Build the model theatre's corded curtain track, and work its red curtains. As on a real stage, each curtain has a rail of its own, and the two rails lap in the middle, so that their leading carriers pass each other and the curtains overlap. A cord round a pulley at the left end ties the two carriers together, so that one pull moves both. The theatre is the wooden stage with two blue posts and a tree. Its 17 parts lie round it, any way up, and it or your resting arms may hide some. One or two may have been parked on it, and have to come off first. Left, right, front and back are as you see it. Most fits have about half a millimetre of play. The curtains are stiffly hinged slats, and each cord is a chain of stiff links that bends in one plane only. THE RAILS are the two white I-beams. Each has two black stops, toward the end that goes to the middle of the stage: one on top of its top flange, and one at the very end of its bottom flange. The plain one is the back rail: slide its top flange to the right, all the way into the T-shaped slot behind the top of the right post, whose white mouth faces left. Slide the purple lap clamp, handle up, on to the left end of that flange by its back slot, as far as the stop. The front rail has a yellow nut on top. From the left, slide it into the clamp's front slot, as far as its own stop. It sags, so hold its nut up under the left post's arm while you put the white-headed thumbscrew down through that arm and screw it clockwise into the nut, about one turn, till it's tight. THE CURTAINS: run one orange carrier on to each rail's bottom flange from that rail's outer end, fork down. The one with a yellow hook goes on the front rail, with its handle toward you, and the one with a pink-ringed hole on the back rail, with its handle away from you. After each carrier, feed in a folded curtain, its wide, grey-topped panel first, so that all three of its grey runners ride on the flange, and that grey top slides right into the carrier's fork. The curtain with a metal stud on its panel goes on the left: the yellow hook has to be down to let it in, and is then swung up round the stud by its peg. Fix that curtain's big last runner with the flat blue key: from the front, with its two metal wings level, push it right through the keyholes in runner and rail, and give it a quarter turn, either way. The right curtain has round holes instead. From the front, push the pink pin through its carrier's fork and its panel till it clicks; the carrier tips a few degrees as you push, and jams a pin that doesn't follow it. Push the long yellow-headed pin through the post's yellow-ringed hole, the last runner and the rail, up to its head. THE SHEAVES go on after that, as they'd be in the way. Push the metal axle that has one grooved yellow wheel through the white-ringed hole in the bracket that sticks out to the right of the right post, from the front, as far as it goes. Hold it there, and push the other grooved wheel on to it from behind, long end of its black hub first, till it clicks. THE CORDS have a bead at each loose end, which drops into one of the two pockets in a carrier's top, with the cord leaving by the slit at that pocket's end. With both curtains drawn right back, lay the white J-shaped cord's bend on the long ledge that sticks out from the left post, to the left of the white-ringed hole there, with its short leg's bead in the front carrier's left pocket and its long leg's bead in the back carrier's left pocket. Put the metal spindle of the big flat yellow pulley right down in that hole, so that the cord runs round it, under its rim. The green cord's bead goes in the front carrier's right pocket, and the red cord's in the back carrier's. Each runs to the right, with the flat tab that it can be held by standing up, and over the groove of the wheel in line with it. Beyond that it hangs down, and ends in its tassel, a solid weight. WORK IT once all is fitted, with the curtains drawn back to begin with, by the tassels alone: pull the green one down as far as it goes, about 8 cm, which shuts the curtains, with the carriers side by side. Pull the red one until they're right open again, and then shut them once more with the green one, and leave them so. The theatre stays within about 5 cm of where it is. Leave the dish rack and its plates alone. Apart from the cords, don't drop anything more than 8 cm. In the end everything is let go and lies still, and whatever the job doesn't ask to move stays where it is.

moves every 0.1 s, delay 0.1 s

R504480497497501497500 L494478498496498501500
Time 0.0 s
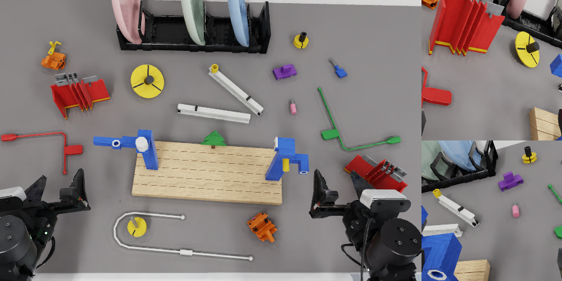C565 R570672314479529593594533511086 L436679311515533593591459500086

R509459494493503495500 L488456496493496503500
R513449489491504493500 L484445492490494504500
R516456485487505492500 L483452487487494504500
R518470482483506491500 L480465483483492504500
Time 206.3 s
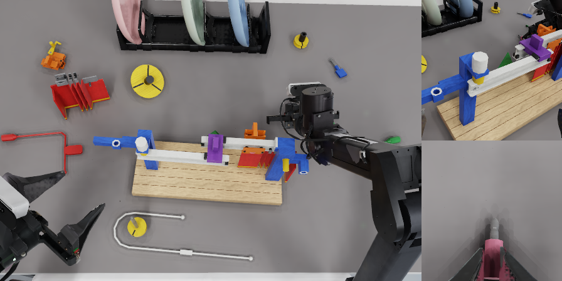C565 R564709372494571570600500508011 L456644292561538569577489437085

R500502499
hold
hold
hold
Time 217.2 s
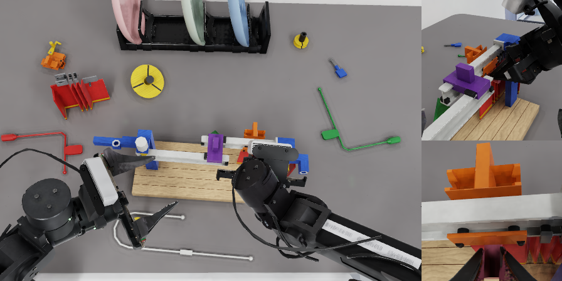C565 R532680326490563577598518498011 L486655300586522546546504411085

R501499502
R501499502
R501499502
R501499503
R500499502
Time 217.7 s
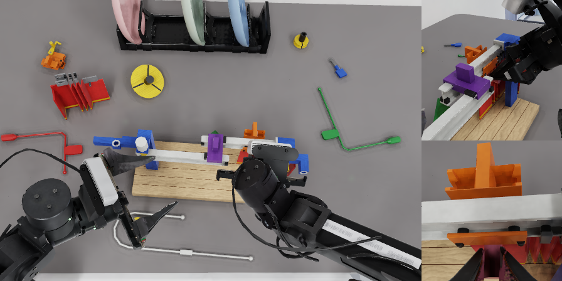C565 R532680326490563577598517498011 L486655300586522546546504411085

R500499502
R501499502
R501499502
R500499502
R501499502
R501499502
R501499502
R500498500497501500491
R500498498493501500491
R499498496490501500491
R499498495490501500491
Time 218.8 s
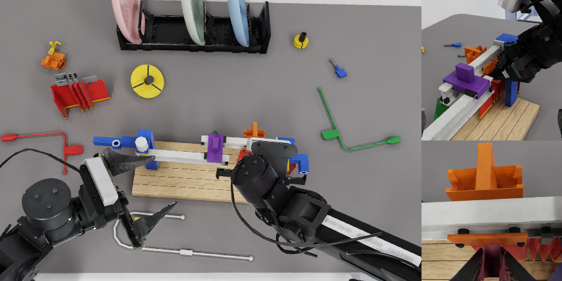C565 R531680326491567574599516498011 L486655300586522546546504411085

R499499495493501501491
R499500496497500501491
R499500497
R499499497
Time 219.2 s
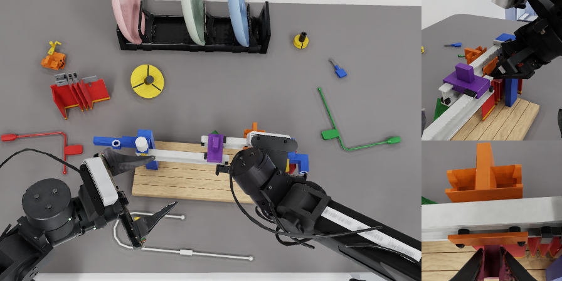C565 R531680325492571569599516495011 L486655300586522546546504411085

R499499497
R499499497
R499500498
hold
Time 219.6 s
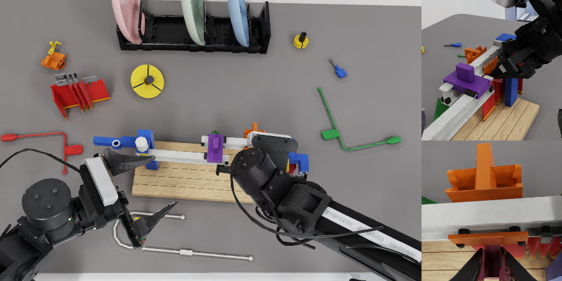C565 R532680325491572569598517495011 L486655300586522546546504411085

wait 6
R498499500
R497499500
R497499500
hold
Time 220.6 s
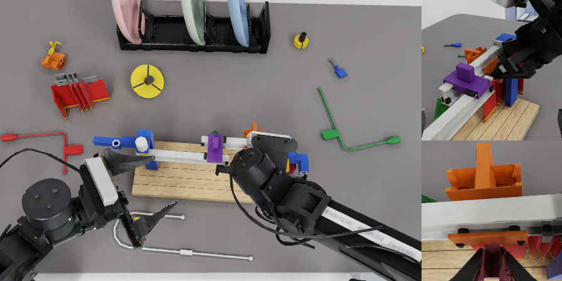C565 R531680325491572569598517495011 L486655300586522546546504411085

hold
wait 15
R500500500500500500514
R500500500500500500510
R500500500500500500506
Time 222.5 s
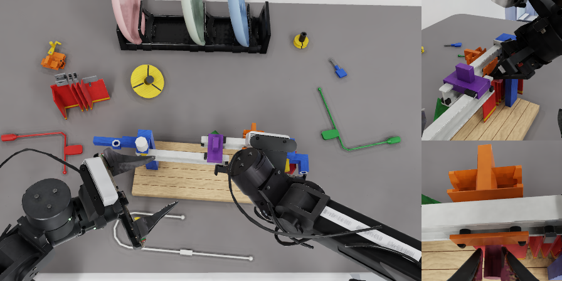C565 R531679325491571569598517495017 L486655300586522546546504411085

R503503499
R503503498
R502503498
R502500495 L498492512498497502460
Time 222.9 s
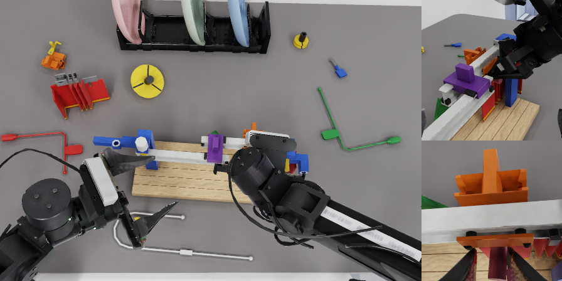C565 R530679325491571570598518495020 L486655300586522546546504411085

R503496493 L496483524496494505460
R503493492 L494480529496493506460
R503487491500500500500 L492491531495492507473
R504483491500499501500 L491499534494492507486
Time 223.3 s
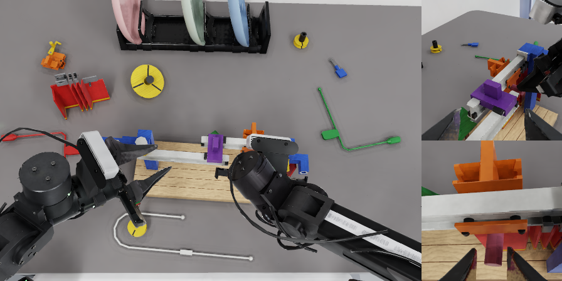C565 R531677322490572569598517496020 L485648309582528551552503415035

R505481490500499502500 L491500536494491508500
R503488493 L494500524496494506500
R505489493500497502500 L492502524496494505500
R509486493499494503500 L489503530495493506500
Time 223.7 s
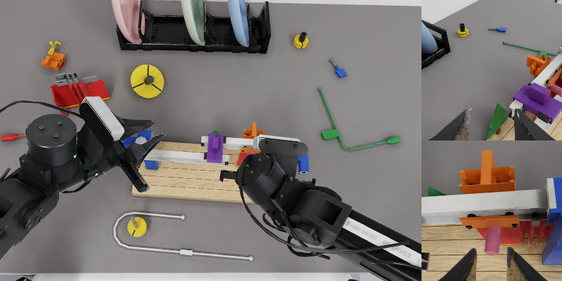C565 R532671319488572569598520497020 L482647321574537557560502420027

R511483492499492504500 L487502536494492506500
R508490493499493501500 L490503524495494505500
R508491493500492501500 L489504523496495505500
R511490493501490502500 L486505529495494505500
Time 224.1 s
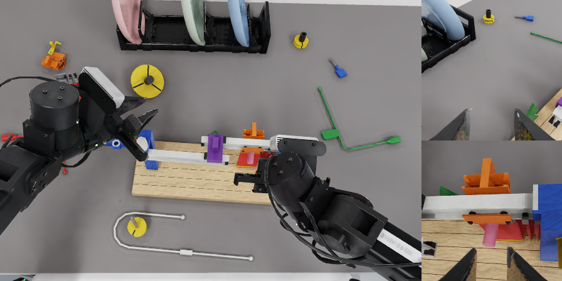C565 R535666317478571567597525505020 L479647333566545560567502426027

R514487492501489503500 L483507534494493506500
R509492494501491501500 L488506523495495505500
R508494492501491500500 L488508521495495504500
R509492490503489501500 L484509526494494505500
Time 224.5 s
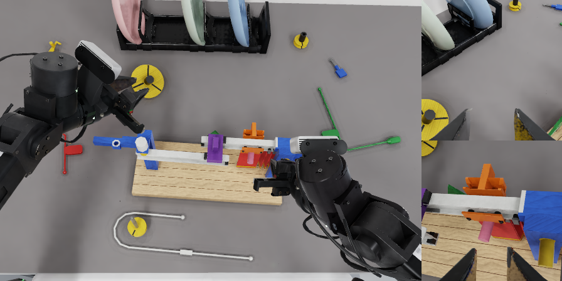C565 R540661315469568566595529515020 L474648344558552562572502431027

R511488488504488502500 L480510532494493506500
R507492491503491501500 L485509521495495504500
R505493490504491500500 L485510519495496504500
R506492488506490500500 L481511524494495504500
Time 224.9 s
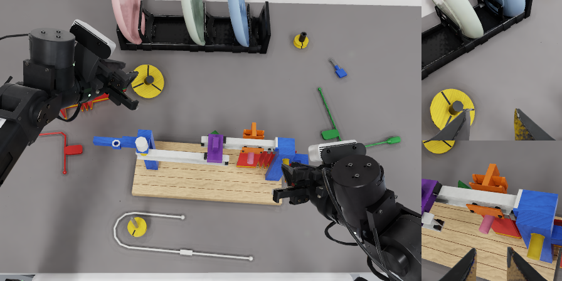C565 R543657311460565565591530527020 L468650354550559563578501437027

R507489487507489501500 L477514528493494505500
R504493491505492500500 L483513518495495504500
R502494490506492500500 L483514517495496503500
R503492488508491500500 L479514521494495504500
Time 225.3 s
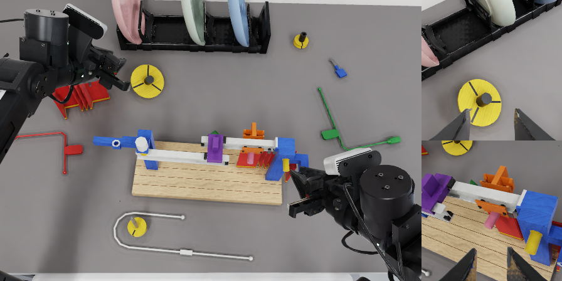C565 R546653308453559565588529538020 L461653363543565563582502443027

R504489486509490500500 L474517525493494504500
R502493490506492500500 L481514516494496503500
R501494489506493499500 L482515514494497503500
R501493487508492499500 L478517516494496503500
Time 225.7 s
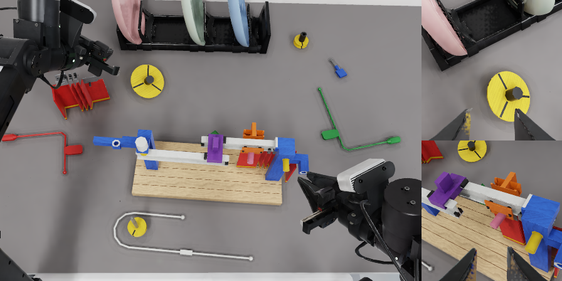C565 R547650304447553566584525548020 L453657372536570561586501448027

R502491486510492500500 L473521519493494504500
R500494490507493500500 L479517513494496503500
R499494489508493499500 L479517511494496503500
R499493487509493498500 L477519513493496503500
